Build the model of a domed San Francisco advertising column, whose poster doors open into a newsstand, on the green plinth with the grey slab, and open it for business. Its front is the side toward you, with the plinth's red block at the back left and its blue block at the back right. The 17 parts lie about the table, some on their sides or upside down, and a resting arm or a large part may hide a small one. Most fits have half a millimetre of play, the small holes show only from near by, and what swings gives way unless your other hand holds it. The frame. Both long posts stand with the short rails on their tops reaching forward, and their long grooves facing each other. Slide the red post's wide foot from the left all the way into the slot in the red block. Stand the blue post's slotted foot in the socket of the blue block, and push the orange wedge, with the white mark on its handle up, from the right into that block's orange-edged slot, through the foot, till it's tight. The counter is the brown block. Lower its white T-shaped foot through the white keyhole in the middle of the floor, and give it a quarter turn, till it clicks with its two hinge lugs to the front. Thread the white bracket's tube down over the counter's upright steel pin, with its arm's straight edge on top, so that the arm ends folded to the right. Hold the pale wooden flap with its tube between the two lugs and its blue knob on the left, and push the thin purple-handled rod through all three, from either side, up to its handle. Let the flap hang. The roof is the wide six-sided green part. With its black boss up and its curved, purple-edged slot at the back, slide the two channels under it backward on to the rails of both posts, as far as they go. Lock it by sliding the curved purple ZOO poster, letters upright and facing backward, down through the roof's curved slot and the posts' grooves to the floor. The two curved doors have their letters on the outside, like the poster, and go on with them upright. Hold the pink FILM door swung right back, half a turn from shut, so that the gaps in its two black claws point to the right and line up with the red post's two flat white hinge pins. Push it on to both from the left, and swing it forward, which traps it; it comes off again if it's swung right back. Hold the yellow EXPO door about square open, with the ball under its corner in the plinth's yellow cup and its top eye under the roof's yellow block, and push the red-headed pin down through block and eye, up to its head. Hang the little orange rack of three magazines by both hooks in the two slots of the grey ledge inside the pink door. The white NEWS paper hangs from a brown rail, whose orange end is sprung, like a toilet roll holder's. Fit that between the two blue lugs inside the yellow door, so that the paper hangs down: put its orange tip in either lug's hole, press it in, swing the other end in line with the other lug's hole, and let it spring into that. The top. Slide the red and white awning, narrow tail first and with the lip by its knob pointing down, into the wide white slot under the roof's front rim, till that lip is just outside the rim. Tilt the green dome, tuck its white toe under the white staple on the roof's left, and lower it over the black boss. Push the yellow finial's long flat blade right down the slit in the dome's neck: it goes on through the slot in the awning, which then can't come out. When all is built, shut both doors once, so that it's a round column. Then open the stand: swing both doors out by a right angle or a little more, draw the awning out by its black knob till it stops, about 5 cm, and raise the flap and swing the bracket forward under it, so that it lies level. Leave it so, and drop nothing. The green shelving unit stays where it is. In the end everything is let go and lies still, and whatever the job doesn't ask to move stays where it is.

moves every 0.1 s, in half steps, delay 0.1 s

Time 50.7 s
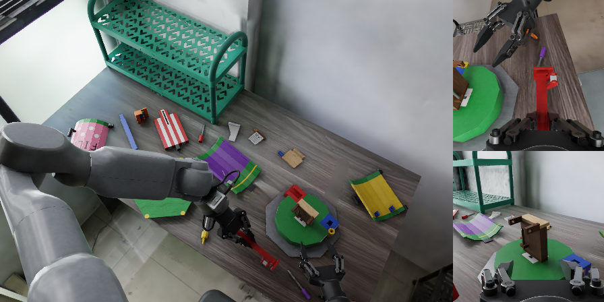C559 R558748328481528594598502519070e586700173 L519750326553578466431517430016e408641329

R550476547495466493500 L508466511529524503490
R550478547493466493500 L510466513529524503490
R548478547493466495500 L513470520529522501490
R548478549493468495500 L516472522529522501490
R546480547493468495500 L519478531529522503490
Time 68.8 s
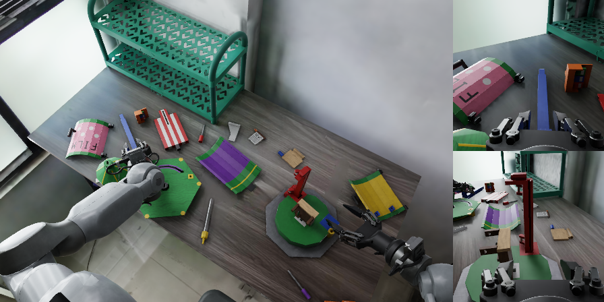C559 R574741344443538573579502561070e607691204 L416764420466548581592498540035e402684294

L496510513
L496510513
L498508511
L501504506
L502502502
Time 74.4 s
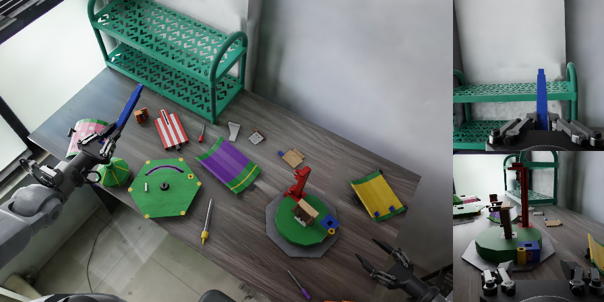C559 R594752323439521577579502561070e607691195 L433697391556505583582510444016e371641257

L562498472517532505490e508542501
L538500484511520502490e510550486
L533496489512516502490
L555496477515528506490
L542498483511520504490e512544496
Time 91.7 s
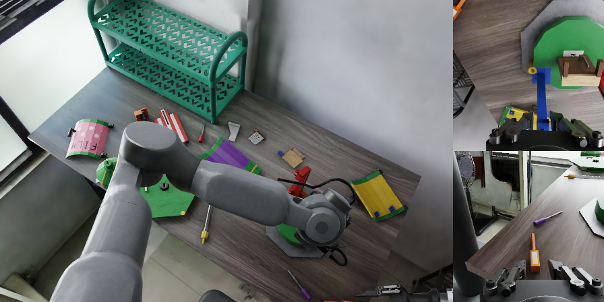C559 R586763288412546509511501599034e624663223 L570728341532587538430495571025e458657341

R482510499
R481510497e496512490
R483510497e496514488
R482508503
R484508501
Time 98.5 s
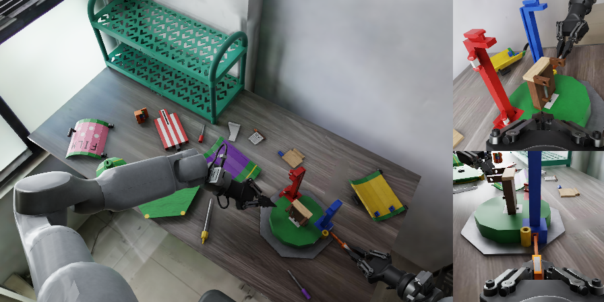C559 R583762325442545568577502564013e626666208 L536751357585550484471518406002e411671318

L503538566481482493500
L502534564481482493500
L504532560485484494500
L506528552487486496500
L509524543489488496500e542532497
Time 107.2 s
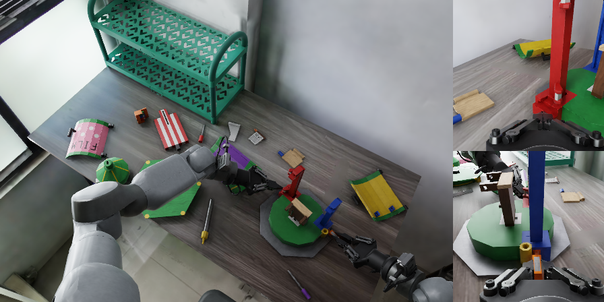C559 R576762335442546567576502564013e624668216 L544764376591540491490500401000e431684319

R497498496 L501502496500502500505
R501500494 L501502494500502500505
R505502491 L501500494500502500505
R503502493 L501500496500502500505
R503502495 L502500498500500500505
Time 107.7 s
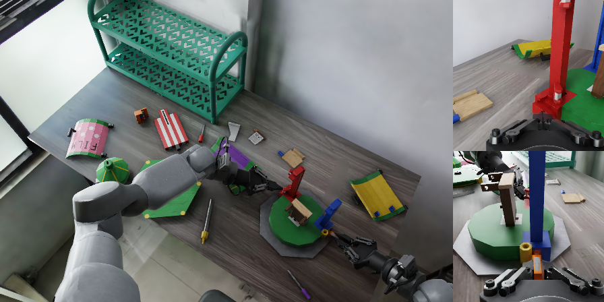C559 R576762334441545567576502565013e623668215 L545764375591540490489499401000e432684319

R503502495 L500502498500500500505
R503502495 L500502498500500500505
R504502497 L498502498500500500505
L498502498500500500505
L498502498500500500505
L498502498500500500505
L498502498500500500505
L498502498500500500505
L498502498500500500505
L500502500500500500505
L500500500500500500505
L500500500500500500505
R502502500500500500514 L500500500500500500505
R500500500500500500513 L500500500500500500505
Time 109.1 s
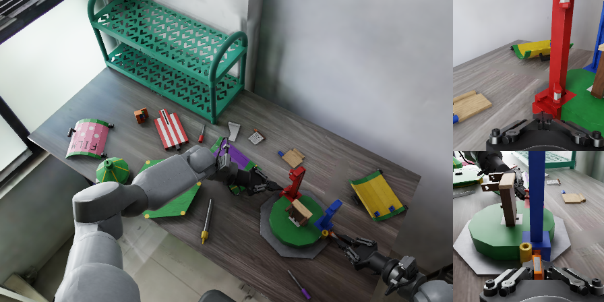C559 R576762334441545567576502565013e624668215 L545764375591540490489500401000e432684319

R500502500500502500511 L500500500500500500505
R497504496 L500500500500500500505
R495506495 L500500500500500500505
R495506497 L500500500500500500505
R493506497 L500500500500500500505
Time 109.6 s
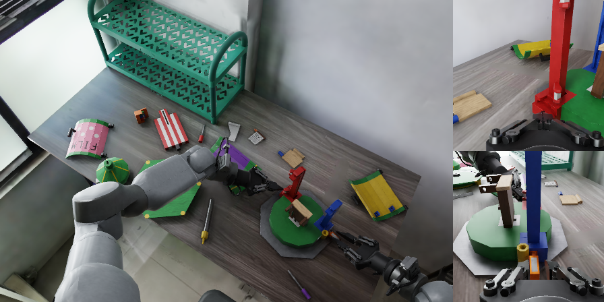C559 R577761334442544568577502564025e624668214 L545764375591540490489500401000e431684319

R493506497 L500500500500500500505
R493506497 L500500500500500500505
R493506497 L500500500500500500505
R493506497 L500500500500500500505
R495506497 L500500500500500500505
R496504499 L500500500500500500505
R496504499 L500500500500500500505
R498502498 L500500500500500500505
R498504498 L500500500500500500505
R498504498 L500500500500500500505
R498502498 L500500500500500500505
L500500500500500500505
L500500500500500500505
L500500500500500500505
L500500500500500500505
L500500500500500500505
L500500500500500500505
L500500500500500500505
L500500500500500500505
R510492488 L473490506500500500505
R522482474 L445478511500500500505
R525484478 L452484514500500502505
R529482477 L465488483500500500505
R529474469 L466486451500502500505
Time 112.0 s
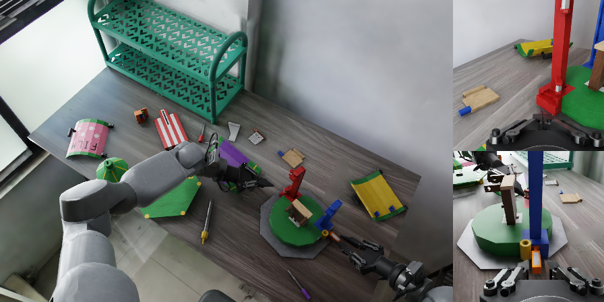C559 R579759330442545568576502564025e625666211 L537761376591540490489500401000e425681318

R534474470 L458490450500500502505
R524484484 L473492446500500500505
R510492496 L483498432500502498505
R502494502 L480504426498502500505
R502496502 L486502454498502500505
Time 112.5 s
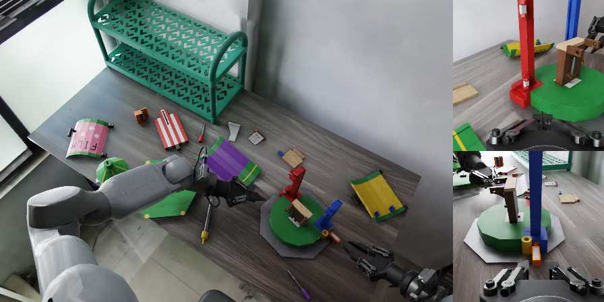C559 R583756326442545568576502564025e627663206 L528760361591540490489500401000e411677312

R502496502 L493502459500502500505e480502479
L496504460500500498505e480502479
L493508457498500500505
L495504466500500500505
L496502474500500500505
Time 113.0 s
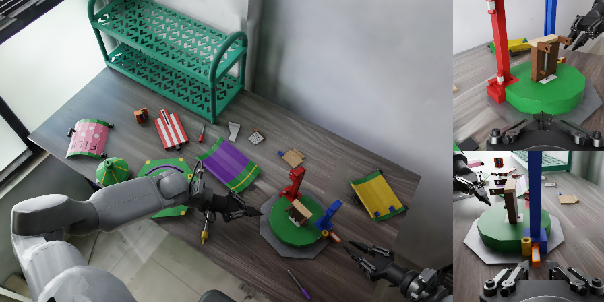C559 R583756326442544568577502564025e627663206 L527760351591540489489500401000e406677308

L503508483500500500505
L509508494500500500505
L514508498500500500505
L514508500500500502505
L515506504500500502505
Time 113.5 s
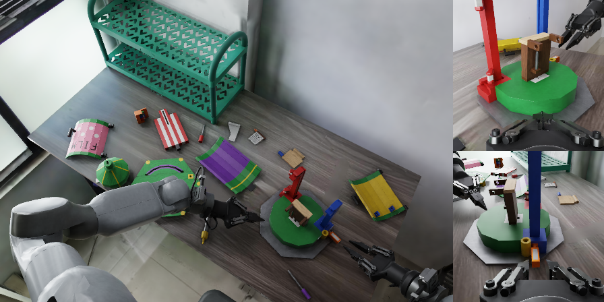C559 R583756326442544568577502564025e627663206 L529762348591540489488499401000e406677308

L515504504500500500505
L509504503500500500505
L503502504500500500505
L501500504502500500505
L501500504502500500505
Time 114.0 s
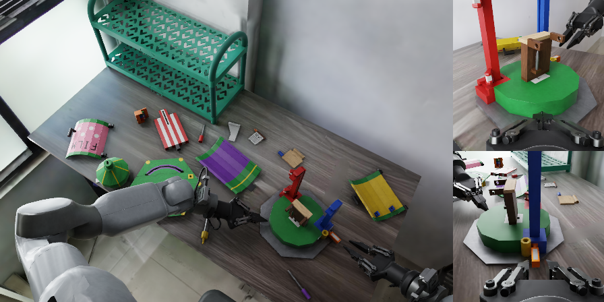C559 R583756326442544568577502564025e627663206 L531763349591540489488499401000e407679308

L500500502500500500505
L500500502500500500505
L500500502500500500505
L507500503500500500505
L511500502500500500505
L514500502500500500505
L514500502500500500505
L514500502500500500505
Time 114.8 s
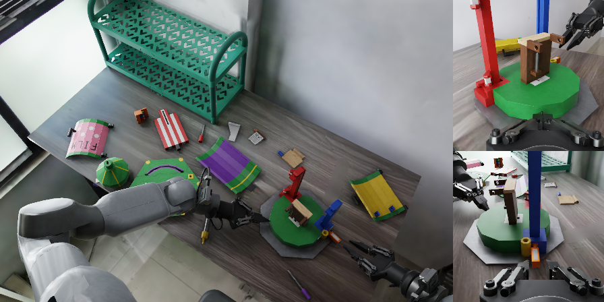C559 R583756326442544568577502564025e627663206 L532763348591540489488499401000e408679308

L516498501500500500505
L520496501502500500505
L524494500502500498505
L524492500500500498505
L524492500500500498505
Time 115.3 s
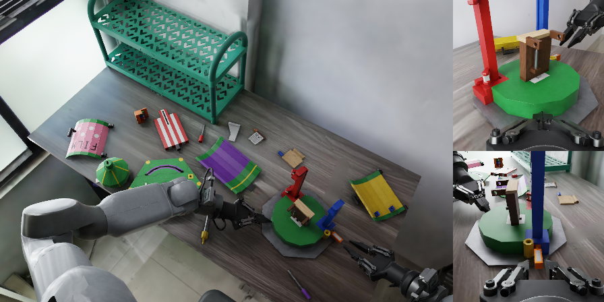C559 R583756326442544568577502564025e627663206 L534764348591541489488499401000e409680308

L518492501502500498505
L514492502502500498505
L510492500500500498505
L510492500500500498505
L510492500500500498505
L510492500502500498505
L510492500502500498505
L510492500500500498505
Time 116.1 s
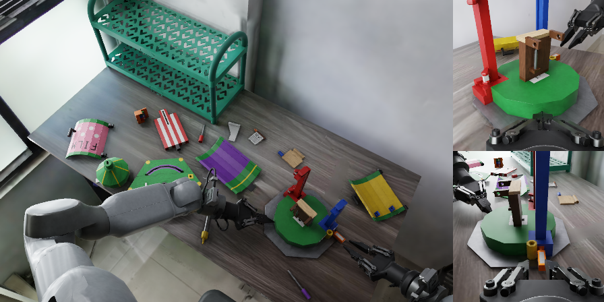C559 R583756326442544568577502564025e627663206 L536764348590541489488499401000e410680308

L510492500500500498505
L510492500500500498505
L480482503500500498505
L452474506500500498505
L457486507502500500505
L461488506507506505540
L459478507513512508540
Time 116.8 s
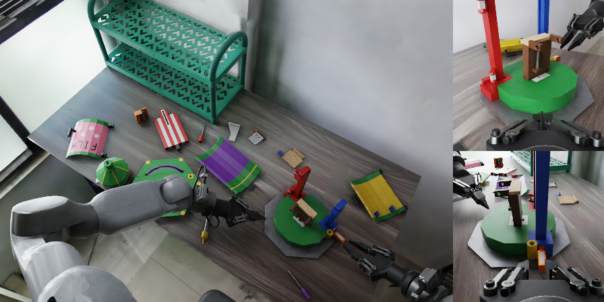C559 R583756326442544568577502564025e627663206 L529760349591541489488500401006e406676308

L464484518523516515540
L490492516525520516533
L504492512525522516521
L499496516525522516510
L497494521527520516500
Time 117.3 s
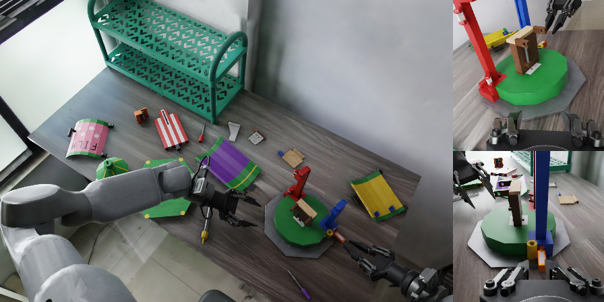C559 R583756326442544568577502564025e627663206 L523759351581557483468518407062e404670312

L497496521527520518500
L496494527525522518500
L495492533525522516500
L494492548527520516500
L491494554525520516500e521502517
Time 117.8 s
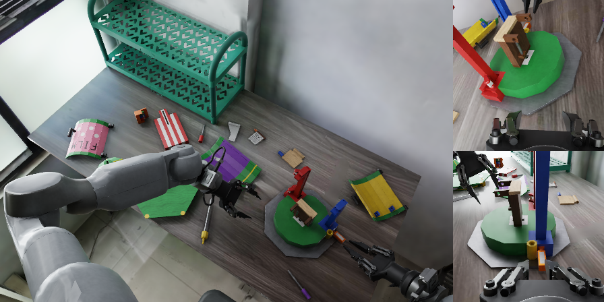C559 R583756326442544568577502564025e627663206 L521759358566573484447532422062e407667317

L490492566523518515500e525506518
L488490577522516513500
L488492567518512509500
L486494565516510510500
L483498568516512514500
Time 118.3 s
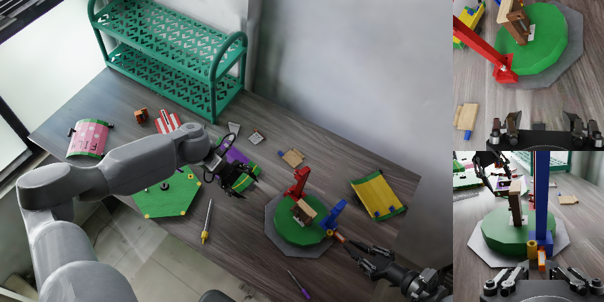C559 R583756326442544568577502564025e627663206 L518758372556582489433537436062e412667321

L485492573518512511500
L485492573518512511500
L482496574518514511500
L485492571518514511500
L482494574516512512500
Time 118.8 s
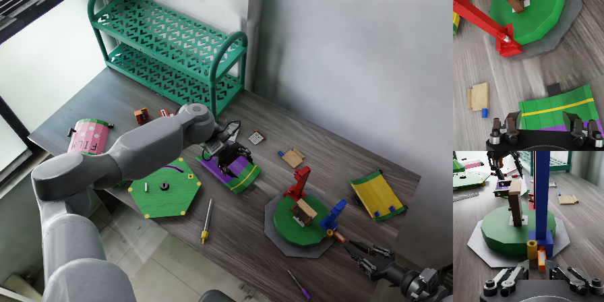C559 R583756326442544568577502564025e627663206 L513757390545589496420538453062e420666327

L484494576518512511500
L481494572518510511500
L483492570516512512500
L484492574518514513500
L485492571518512511500
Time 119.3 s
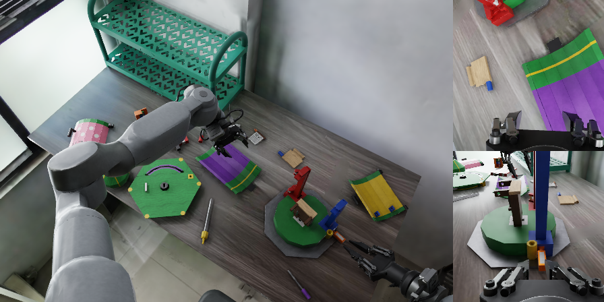C559 R583756326442544568577502564025e627663206 L509756408535593506411535470062e427664331

L485494567520514513500
L484494563521516515500
L493494542514512510500
L492494536516512512500
L490496536521516515500
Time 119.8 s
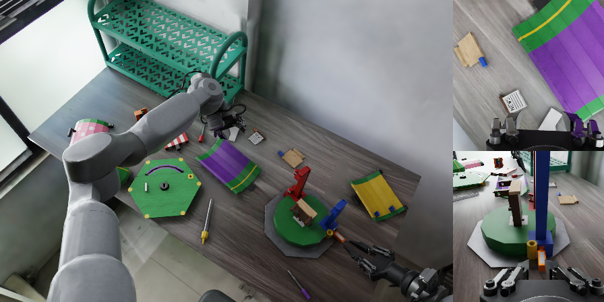C559 R583756326442544568577502564025e627663206 L506755420527595516405529486062e433662335

L498496525515512508500
L501496520516514510500
L496496523523518515500e495478509
L498494514516512510500e495476509
L496494511516514512500
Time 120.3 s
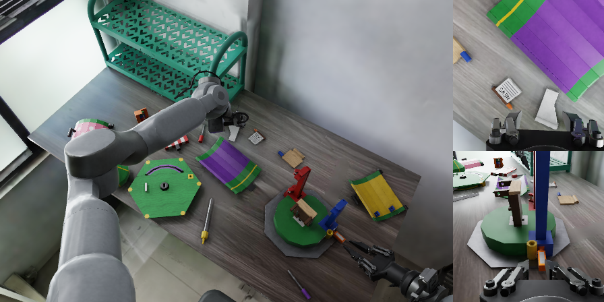C559 R583756326442544568577502564025e627663206 L504756425519594529402519504062e433660336

L495494517523518515500
L498496514525522516500
L500496514525522518500
L498496514525520518500
L500494514525522516500
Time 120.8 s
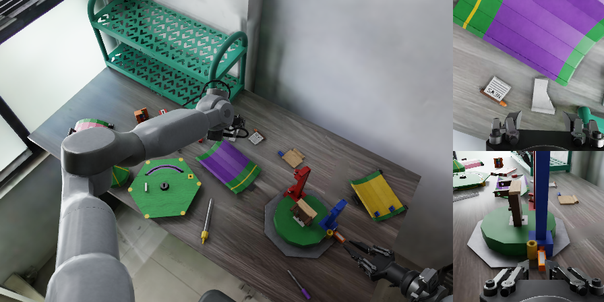C559 R583756326442544568577502564025e627663206 L503755429512589544402502522062e431658336

L499496508516512510500
hold
hold
hold
hold
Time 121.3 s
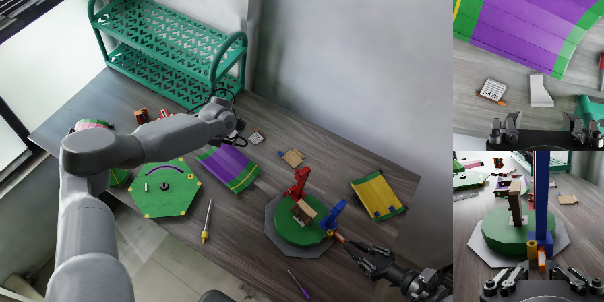C559 R583756326442544568577502564025e627663206 L503755431511585551404495529062e431658336

L502518514
L504534524
L502540524
L495534521
L495522517500500500500
L496518513
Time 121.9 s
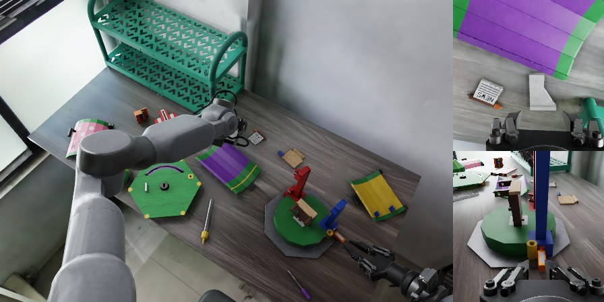C559 R583756326442544568577502564025e627663206 L504762435512585551405495529062e438661337

L496516511
L501518508
L501516508
L499514508
L497514509
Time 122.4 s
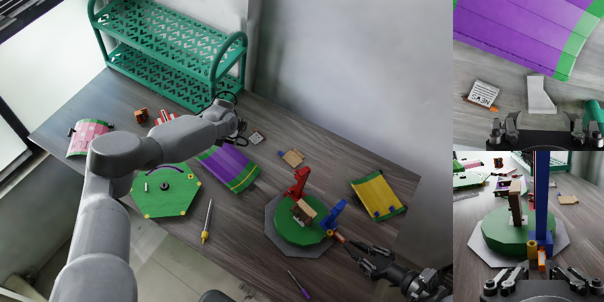C559 R583756326442544568577502564025e627663206 L505765438512585552405495529062e441662337

L499512508
L499508504
L498504502
hold
hold
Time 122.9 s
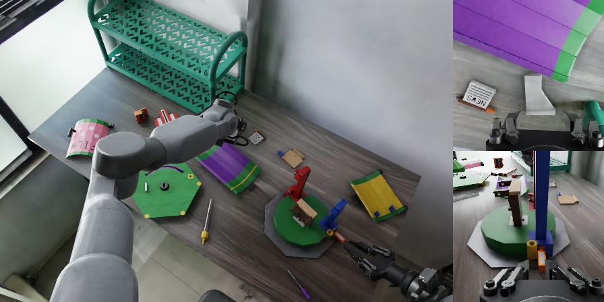C559 R583756326442544568577502564025e627663206 L504767439511585552404495529062e443663337

hold
L500502498500500500460
L500502498500500500460
L500500498500500500460
L500500500500500500460
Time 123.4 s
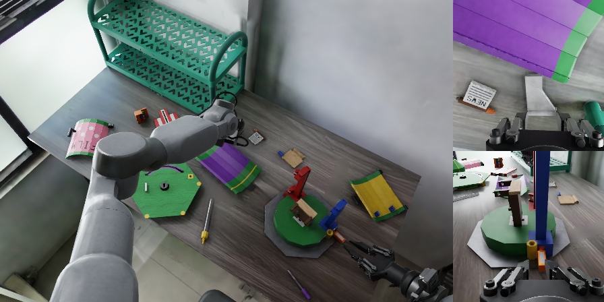C559 R583756326442544568577502564025e627663206 L505767439511585552404495529042e443663337

L500500500500500500460
L498500500500500500460
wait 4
R473490498499504504500 L499474494
R445480497497510509500 L498448490502500498490
R424474492498512512500 L504430489501500494490
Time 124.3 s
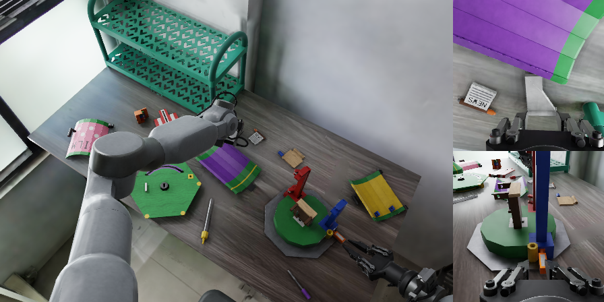C559 R579754326443544570579504561025e627663205 L503763437511585552404495529042e439662336

R448484492499508508500 L511450492
R450484492499508508500 L512472472500498488490
R442480495499512508500 L504482447499496482490
R424474492498510512500 L495486434499496480490
R448484492497506509500 L505490453500498486490
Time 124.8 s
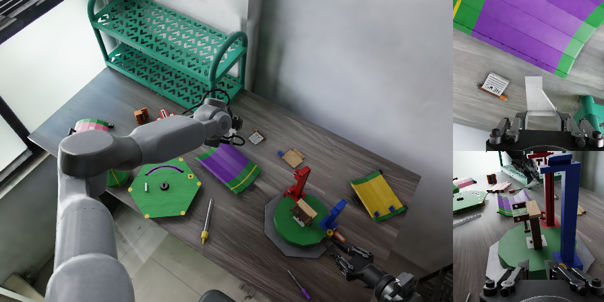C559 R564748325447540575584512553025e627664201 L503755429519583553404506526042e426658334

R450484494499508506500e492516485 L508488450500498486490
R442480495499512508500e489520484 L505482442499496480490
R421474490498512512500 L495484432498496478490
R446484494497508509500 L503490453500498486490
R442482495500506510500 L505490453500498486490
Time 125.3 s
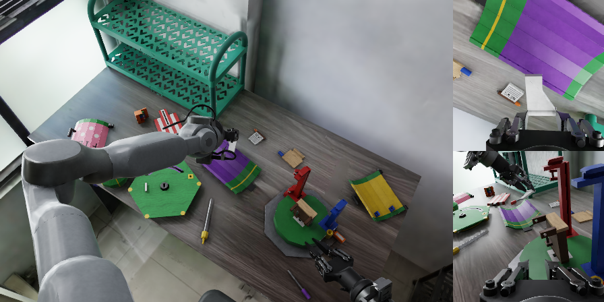C559 R552744324452538579587517545025e626667198 L503752418528580553404519523042e414656328

R439478498500510510500 L504482447498496478490
R418474493498510512500 L494486436498496478490
R442482495499506508500 L501490457500498486490
R442482495499508508500 L505492457500498486490
R439478496498512511500 L503484453499496480490
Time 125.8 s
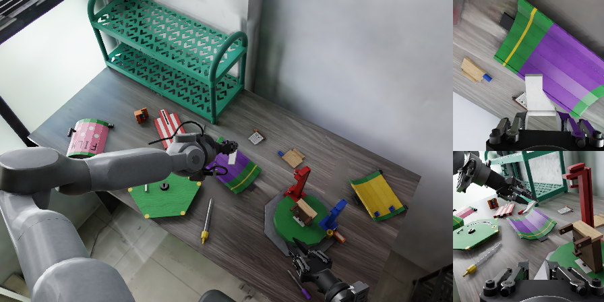C559 R540739324456535583590523537025e623671199 L503749406539574555408534520042e405654323

R414470492498510514500 L494488440498496478490
R442482495499506508500e478536500 L500490462500496486490e474498478
R441482495500506510500e473538498 L500494460498498486490e478498479
R439478498500512510500 L501484457499496480490
R416470493498512512500 L493490446498494478490
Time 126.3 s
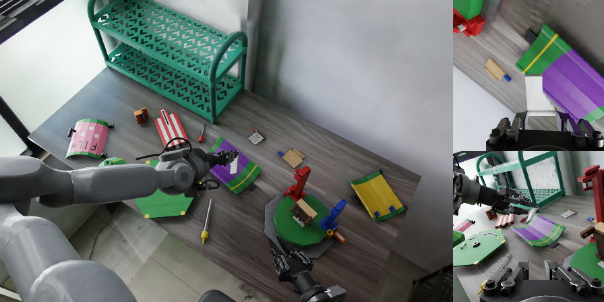C559 R525734324463533587591531527025e617680200 L502746394549566556415550516042e397651317

R438478494500506510500 L500492462500498486490
R438480494500506510500 L498494460498498486490
R439480496500510510500 L497486454499494480490
R414470494500510514500 L495490442499494480490
R438480494500506510500 L499496458498498486490
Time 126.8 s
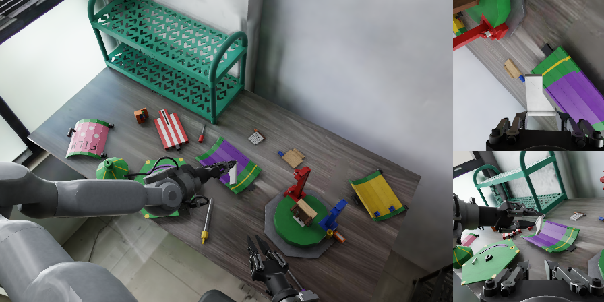C559 R511729323470530590591539517025e610688203 L502742383558557559424564512042e393648313

R465490494e478522500 L499492454497498484490
R494498499e491508493 L495484442500494478490
L495490432499496480490
L497492430497496480490
L495484432498494478490
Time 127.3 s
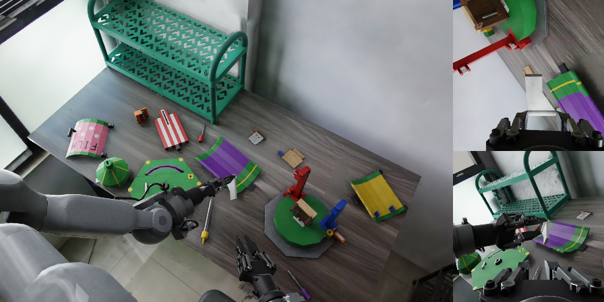C559 R507727323469530590590541517025e606692203 L501738370565545561437577510042e390646310

L495490430497496480490e486508478
L497496454498498488490e489508482
L497494468498496490490
L499490468500496488490
L501492465498498488490
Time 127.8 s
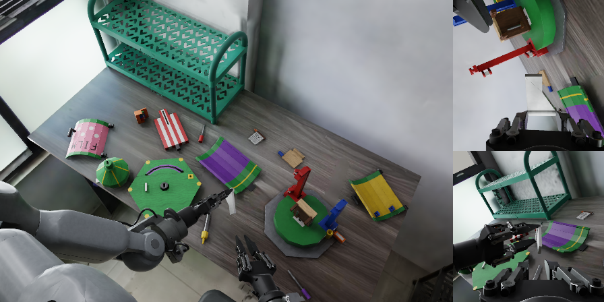C559 R507727322469530590589541517025e606692203 L500735358568537563447584508042e387647306

L499498472497498492490
L500496478499498494490
L501494482501498494490
L500496486499498494490
L498496488499498494490
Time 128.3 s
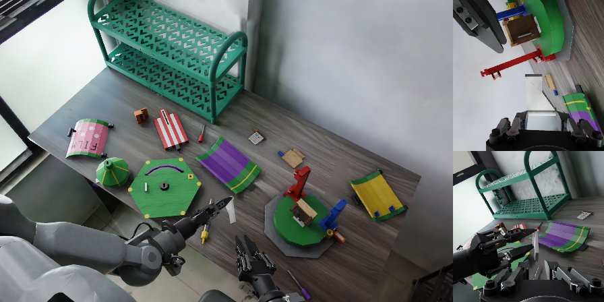C559 R507727323469530590589541517025e606692203 L500734352569533564452587507042e386650302

L500496488
L500496486499500496490
L501496494
hold
hold
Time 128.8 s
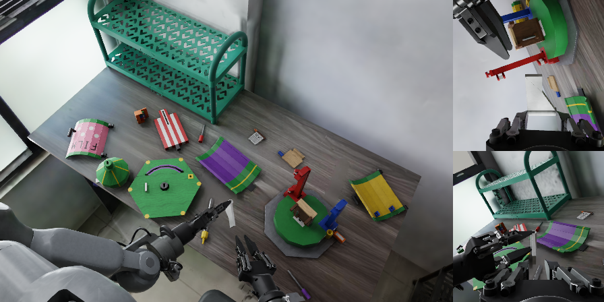C559 R507727323469530590589541517025e605693204 L500734350570532564454589506042e385651300

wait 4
R489508518
R483516533500502500500
R483512531
R486508529
R490508526
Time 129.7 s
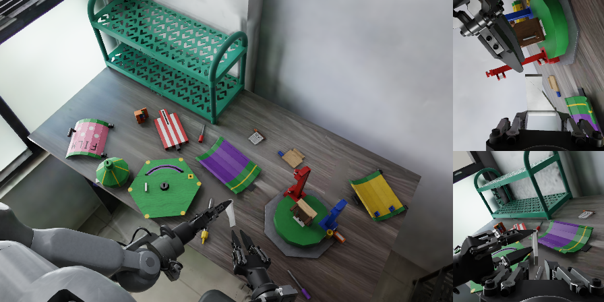C559 R504730327470530591590541517025e602695207 L500734350570532564454589506042e385651300

R492506524500502500500
R493504517
R492504515
R496504515
R496504515
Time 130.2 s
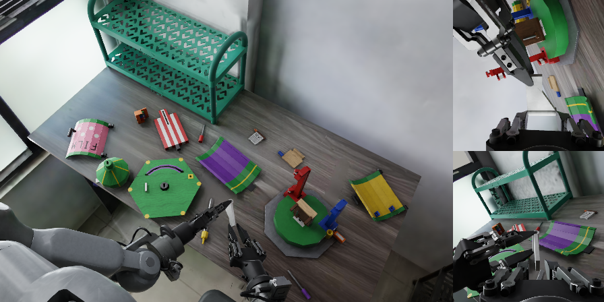C559 R502731332470530591590541516025e599697211 L500734350570532564454589506042e385651300

R496504515
R496502513
R497500507
hold
hold
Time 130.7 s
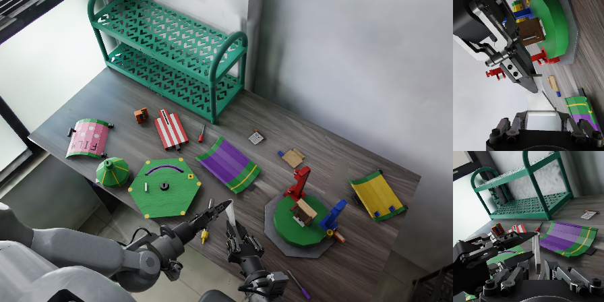C559 R501732334470530591590541516025e598698213 L500734350570532564454589506042e385651300

hold
R502500502500500500475
R502500502500500500475
R500500500500500500485
R500500500500500500495
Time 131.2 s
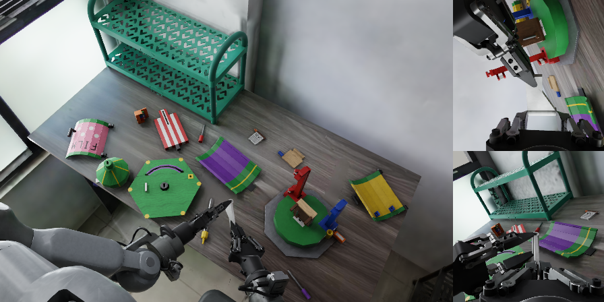C559 R501732335470530591590541516006e598698213 L500734350570532564454589506042e385651300

R500500500500500500495
R500500500500500500495
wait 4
L500500500500500500514
L500500500500500500511
L500500500500500500509
hold
hold
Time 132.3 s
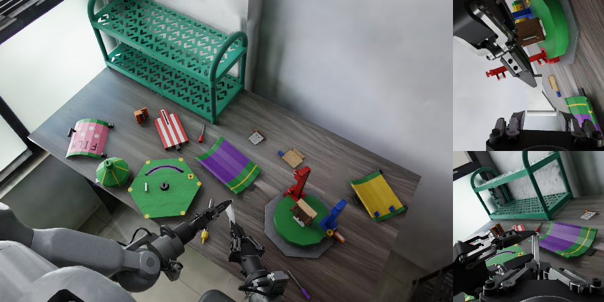C559 R501732335471530591590541516006e598698213 L500734350570532564454589506052e384650299

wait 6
L478492479
L457484460
L461492462
L475500457487498494500
L481504444476498488500
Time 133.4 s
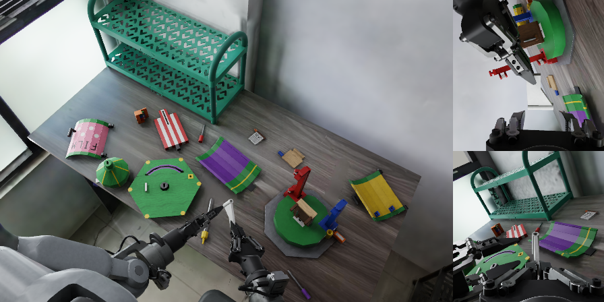C559 R501732335470530591590541516006e598698213 L494732344570532564455589504052e381647296

R530502495498506490495 L488514441471500486500e491480491
R560502492497512480495 L498514452474500488500e492490485
R564500492497512480495 L498512464478498489500
R565500491497512482495 L501510465478500489500
R571500490496514478495 L500514464476500488500
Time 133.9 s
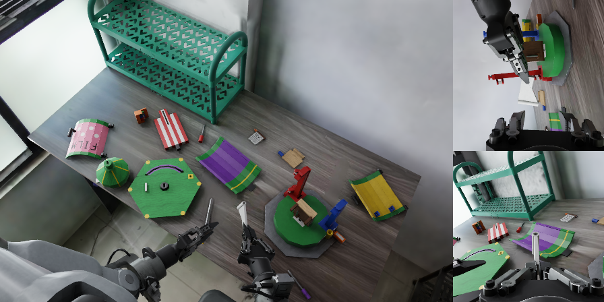C559 R512733333483536592595529507006e600696211 L492735331574538556467592481052e379642294

R570498493497514480495e507498481 L501512467478500489500
R568496493497514480495e503500481 L501514469476498490500
R573502490495514479495 L503514471474498488500e497496492
R558500493497510484495 L504510477480500489500
R552498496500510486495 L505512481476500490500
